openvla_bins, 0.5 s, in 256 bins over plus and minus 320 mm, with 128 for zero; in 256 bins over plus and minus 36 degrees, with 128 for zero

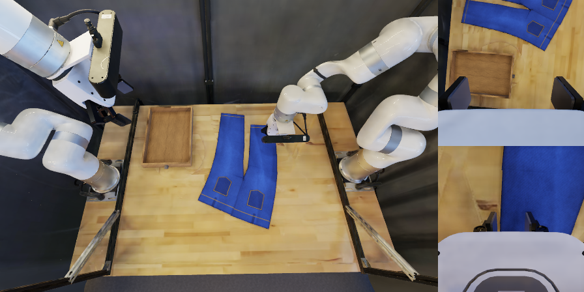R 253 -38 958, 2 48 88, -100 3 1, 39. L -225 -97 517, 38 33 86, 11 91 -40, 89. Camera 890, -1 -43 -90

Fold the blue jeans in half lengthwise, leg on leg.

131 116 137 136 129 139 115 128 128 128 128 128 128 255
